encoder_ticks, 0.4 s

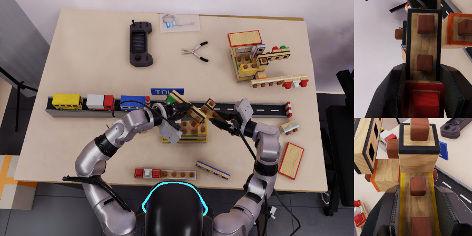R joints -56 -44 -12 1 25 77 70, 341 -110 214, 40 87 -30, 79 -49 -36, 31. L joints -83 54 -43 -1 -1 -9 -46, 343 -21 260, 42 -81 -41, -24 34 -91, 31. Camera 49 -6 985, 34 2 -94, 6 -100 0
1412,1551,1909,2056,2335,2921,2840,31,1102,2662,1561,2032,2042,1942,1530,31

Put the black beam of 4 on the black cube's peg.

1412,1551,1909,2056,2335,2921,2840,0,1087,2644,1557,2049,2053,1930,1536,0
